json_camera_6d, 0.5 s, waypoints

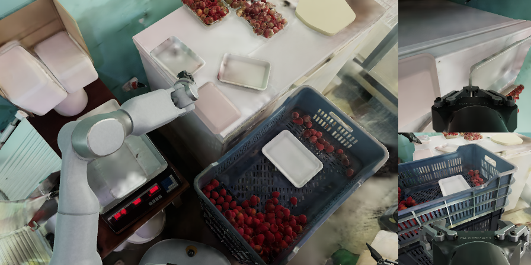R 555 320 896, -26 -48 84, 95 -28 13, 102. L -36 -236 1208, 8 -44 89, -55 -77 -33, 4. Camera 1283, 0 -36 -93
{"right": {"position": [0.555, 0.320, 0.896], "rotation": [-0.175, -0.832, -0.526, 0.951, -0.282, 0.129], "gripper": 0.102}, "left": {"position": [-0.036, -0.236, 1.208], "rotation": [-0.828, 0.468, 0.309, -0.554, -0.766, -0.327], "gripper": 0.004}}

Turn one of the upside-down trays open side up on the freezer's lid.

{"right": {"position": [0.555, 0.320, 0.896], "rotation": [-0.175, -0.832, -0.526, 0.951, -0.282, 0.129], "gripper": 0.102}, "left": {"position": [-0.023, -0.231, 1.225], "rotation": [-0.802, 0.518, 0.297, -0.595, -0.732, -0.331], "gripper": 0.001}}
